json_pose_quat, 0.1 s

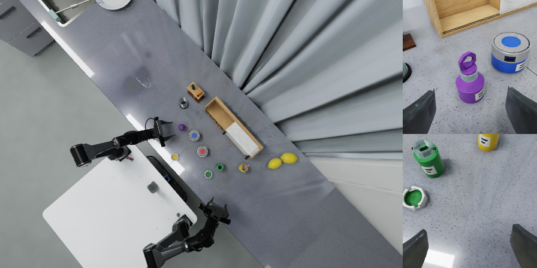R 261 -298 140, 63 22 -74, 33 -95 0, 69. L 329 168 67, 81 -39 -43, -45 -89 -5, 66. Camera 358 -55 1299, 6 7 -100, 75 -66 0
{"right": {"position": [0.261, -0.298, 0.140], "rotation": [0.059, -0.921, -0.155, -0.353], "gripper": 0.069}, "left": {"position": [0.329, 0.168, 0.067], "rotation": [0.104, 0.820, -0.208, 0.523], "gripper": 0.066}}

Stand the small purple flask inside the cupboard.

{"right": {"gripper": 0.070}, "left": {"position": [0.335, 0.167, 0.053], "rotation": [0.118, 0.831, -0.188, 0.510]}}
